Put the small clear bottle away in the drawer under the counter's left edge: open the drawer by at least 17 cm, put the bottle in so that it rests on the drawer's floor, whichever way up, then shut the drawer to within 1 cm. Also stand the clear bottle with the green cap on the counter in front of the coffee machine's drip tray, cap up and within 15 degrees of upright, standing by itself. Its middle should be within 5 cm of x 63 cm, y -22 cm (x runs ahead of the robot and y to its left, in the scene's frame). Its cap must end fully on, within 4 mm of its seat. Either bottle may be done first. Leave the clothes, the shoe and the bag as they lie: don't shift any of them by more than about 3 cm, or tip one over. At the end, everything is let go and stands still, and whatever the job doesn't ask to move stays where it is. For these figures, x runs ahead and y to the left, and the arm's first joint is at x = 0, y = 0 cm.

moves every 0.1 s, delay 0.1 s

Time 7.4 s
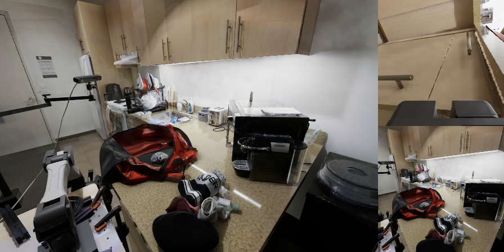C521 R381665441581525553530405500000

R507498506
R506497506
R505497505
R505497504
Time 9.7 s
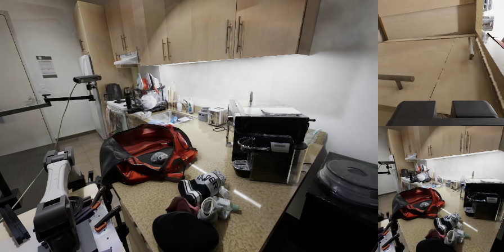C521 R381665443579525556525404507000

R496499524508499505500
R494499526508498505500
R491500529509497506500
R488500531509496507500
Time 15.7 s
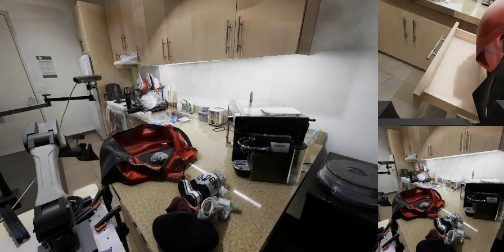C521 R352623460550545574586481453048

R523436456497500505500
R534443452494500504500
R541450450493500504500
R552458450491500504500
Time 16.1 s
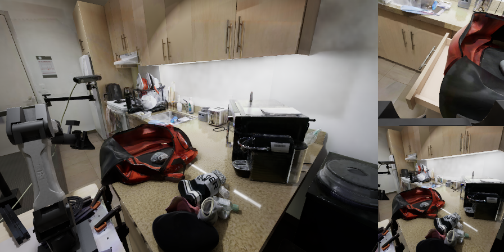C521 R359598448548546575587488452048

R561463450490501504500
R570468452489502503500
R571471452489501503500
R572479452488501503500
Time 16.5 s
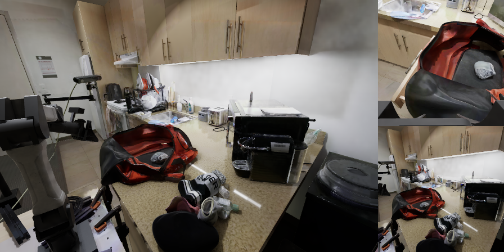C521 R378580434547550573586494449048

R573485453488501503500
R575494456487503504500
R576501458487504504500
R578508461486505505500
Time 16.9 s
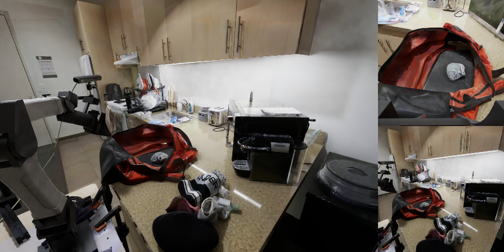C521 R405569420551554567581498441048

R578513463487506506500
R577514466487505507500
R575513468489504508500
R573512470490504510500
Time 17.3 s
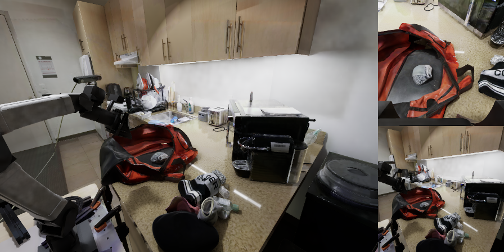C521 R436568407559561554569497428048

R574508473492505510500
R574509477495507511500
R574512478497510511500
R572519476498515512500
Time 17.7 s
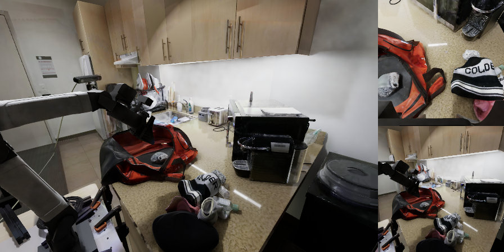C521 R463570395561568540555499417048

R572523475500519512500
R571528474501524513500
R572532472503528513500
R571534473504531512500
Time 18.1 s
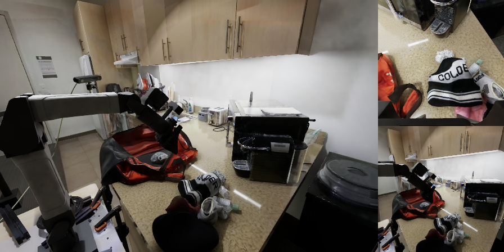C521 R488576384563574524533502406048

R569536472505533512500
R562539473504532511500
R556541474504532510500
R545544476503528508500
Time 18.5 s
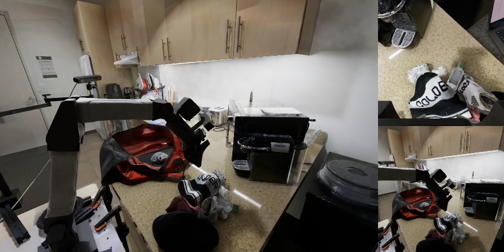C521 R511586376561579507501508400048

R538547479503526507500
R530547482503522506500
R528544485503519503500
R525538488502516502500
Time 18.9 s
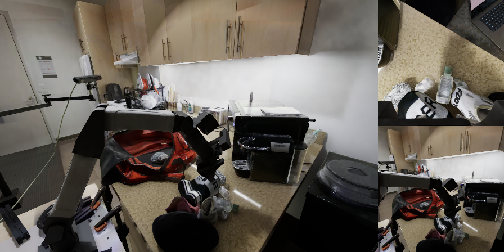C521 R521599370556583495477510403048

R524532490502514500500
R520524493502511499500
R516519494502508499500
R513513495501506499500
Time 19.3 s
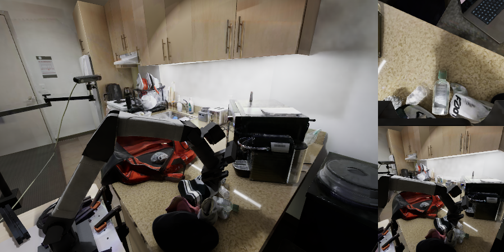C521 R526606368554583490466511407048

R510512495501504500500
R508513495500503501500
R507514495500503502500
R506514495500502502500
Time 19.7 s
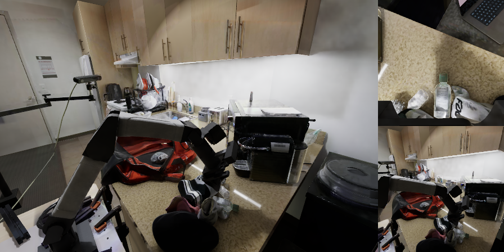C521 R527606368556582490464512407048

R506514496500502502500
R504512496
R503506498
hold
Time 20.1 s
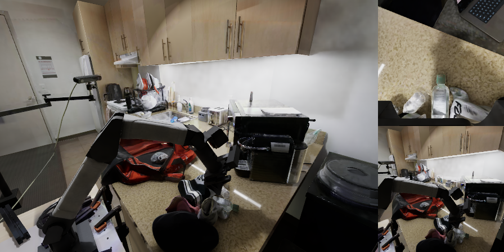C521 R528610366554584488462511408048

R501496501
R500497501
hold
hold
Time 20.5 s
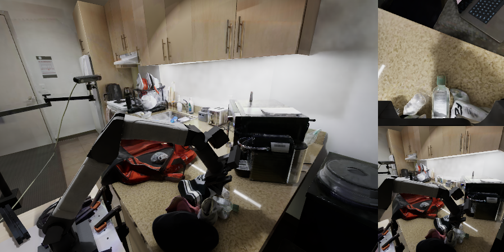C521 R529610367554583488462512408048

R502501499502500501500
R504502498503500502500
R512505495509499504500
R517512493514498508500
R520520491517496511500
R518526492519495513500
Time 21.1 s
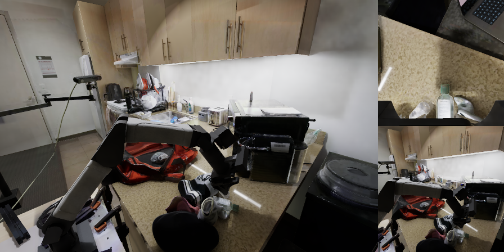C521 R536609364554584495461520410048

R510532498516494512500
R504534505514493511500
R498536511509493509500
R499535513506494506500
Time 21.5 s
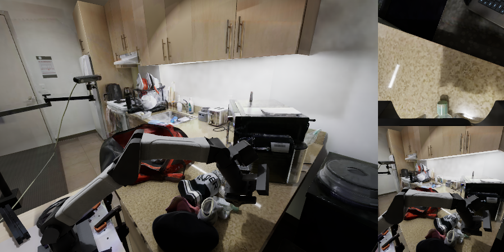C521 R544617359548587507458530414048

R499531512503495504500
R502527510502496502500
R504522509502496501500
R504517509501496500500
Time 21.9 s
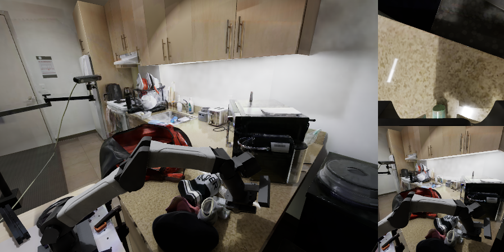C521 R543626360544589510458530414048

R503511509501496499500
R502507508501497499500
R501505508501497499500
R500506507501497500500
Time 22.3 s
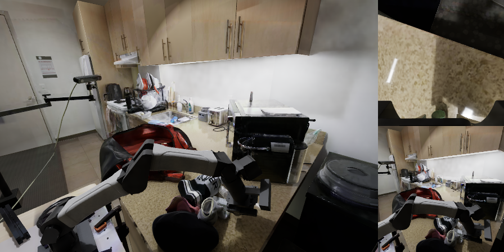C521 R545629361544589511459531414048

R498506507501497500500
R498506507501497501500
R498507507501497501500
R497507507501497501500
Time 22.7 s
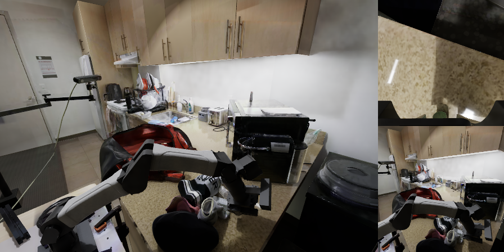C521 R545629361545589511459531414048

R497506506501497501500
R497504506
R497505504
R497505503
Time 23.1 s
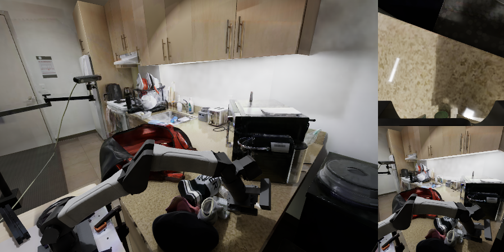C521 R545629362545588513460532414048

R497505501
R497505499
R498503498
R499502498
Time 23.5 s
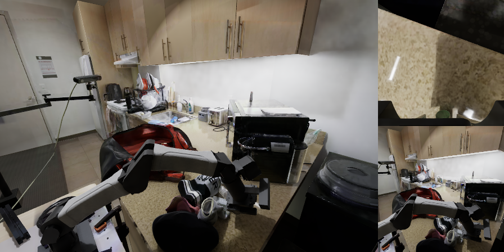C521 R545630363544589513461532414048

hold
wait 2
R500502499499500500490
R500503499499500500490
R500506499
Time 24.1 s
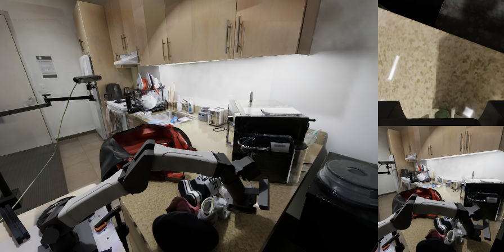C521 R544631363544589513461532414037

R500509499
R500509499
R500508500
R500508499500501500474
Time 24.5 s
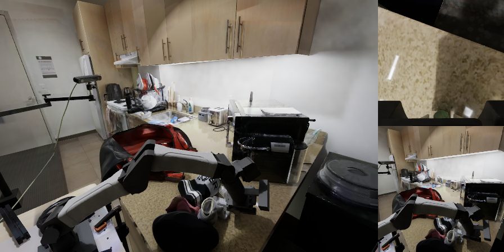C521 R544631363544589513461532413038

R500508500500501500474
R501506502500501499487
R501506501500501500490
R501506501500501500490
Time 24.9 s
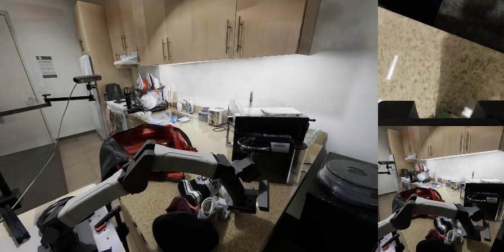C521 R544632362544589513462531413023

R501506501500501500490
R501505501
R502503500501503499490
R504497498502507498490
R506492495503512496490
R509485489504520494490
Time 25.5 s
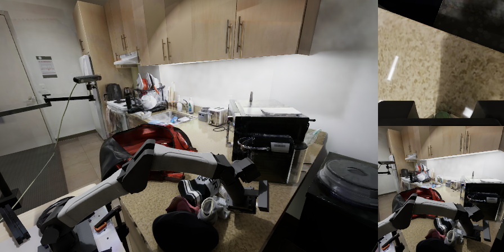C521 R544632362544589513460532414023

R511478483505526493490
R514475475505533492490
R515472468505539492490
R517471458503545491490
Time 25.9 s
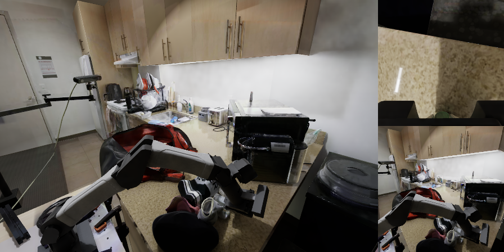C521 R545631361548587508445537425023

R518469448501549491490
R514471442499551494490
R509473438498551496490
R500477439498550500490
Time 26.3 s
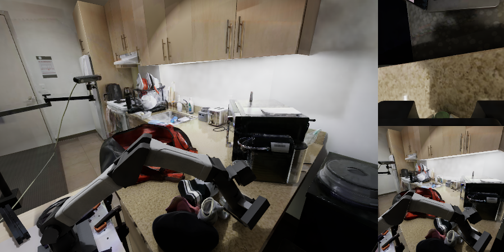C521 R546631352549587489420538453023

R493481441497549503490
R492487449498544504490
R488498457498538506490
R485507469498528507490
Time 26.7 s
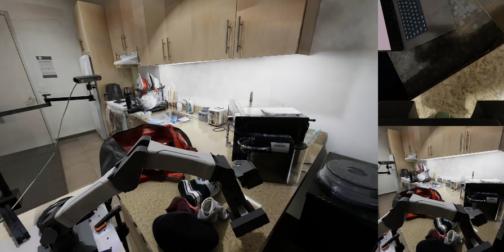C521 R546628338537587468407536490023

R485510477498520506490
R490505485499513503490
R497499488499508500490
R498499489498506500514
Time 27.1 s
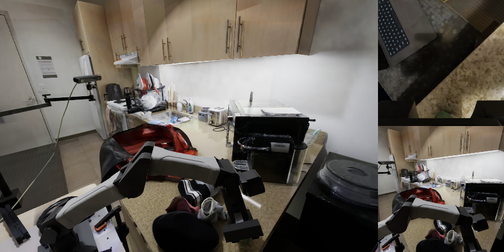C521 R543632334526589463405530506023

R498499489498505500511
R498498489498504500509
R494500490498503502500
R495497490500502502515
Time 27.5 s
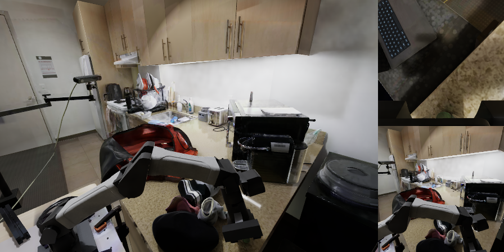C521 R544631334527589462405532507032

R496495491502501501515
R495493494510497501508
R490494496517492503500
R491493499526488502500
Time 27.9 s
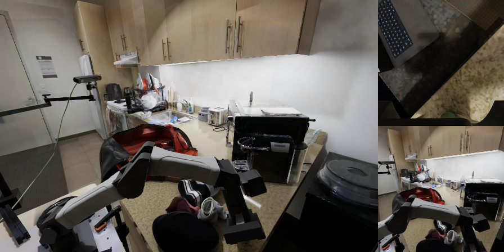C521 R545631333529590467406534509047

R491493503531485501500
R491494505532484501500
R491495508531484500500
R492495509525487500500
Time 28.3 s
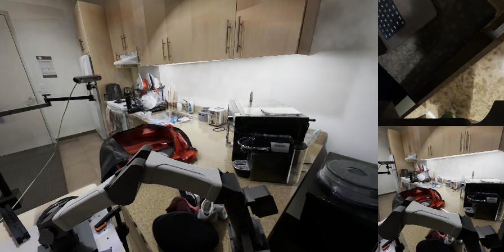C521 R544631332531595497405531509047

R495497514520489499500
R497499515513492499500
R499497515508494499500
R500496512505496499500
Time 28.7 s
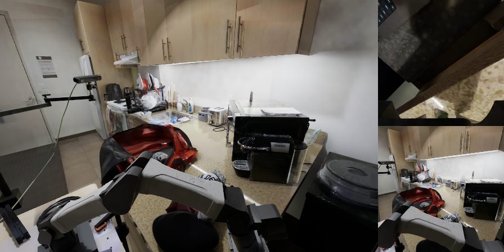C521 R543631332531594515405530508047

R500496508503497499500
R501496507502498499500
R501496506502498499500
R501496505
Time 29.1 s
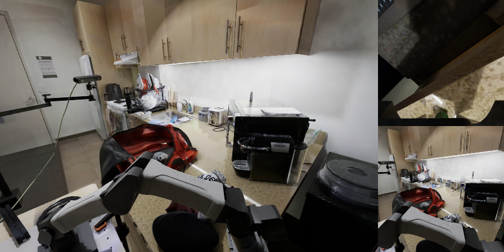C521 R543631333531593518405530508047

R501496504
R501497503
R501497501
R501497500
